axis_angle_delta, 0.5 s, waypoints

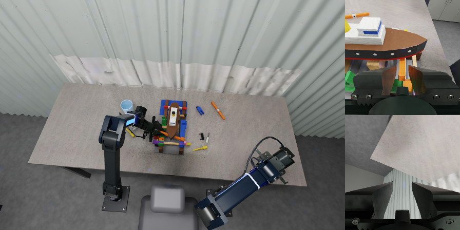R 145 -471 313, 32 -50 -80, 83 56 -2, 35. L 353 49 134, -10 -81 -58, -99 3 13, 24. Camera -82 -27 1173, 47 2 -88, 4 -100 0

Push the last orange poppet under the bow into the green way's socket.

right position: 14.9 -3.2 -3.4; rotation: 0.03 -0.11 0.99 28.6; gripper: 3.6
left position: -0.1 6.3 7.2; rotation: 0.37 -0.86 -0.35 31.2; gripper: 2.4
